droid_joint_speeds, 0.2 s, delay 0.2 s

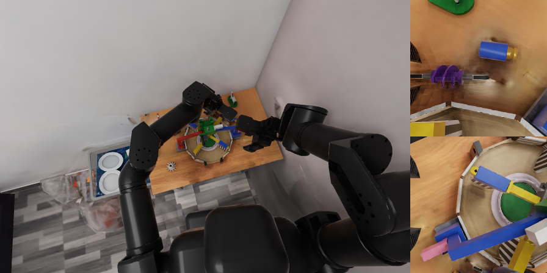R joints 11 -177 -2 -131 -115 -1 29, 372 -152 123, 11 26 -96, 94 -35 2, 52. L joints -98 7 -109 -61 12 4 -62, 578 -51 27, 16 -17 -97, -65 72 -24, 23. Camera 163 52 908, 31 -4 -95, -15 -99 -1

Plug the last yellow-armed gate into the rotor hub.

[0.00, 0.00, 0.00, 0.00, 0.00, 0.00, 0.00, 0.45, 0.00, 0.00, 0.00, 0.00, 0.00, 0.00, 0.01, 0.79]
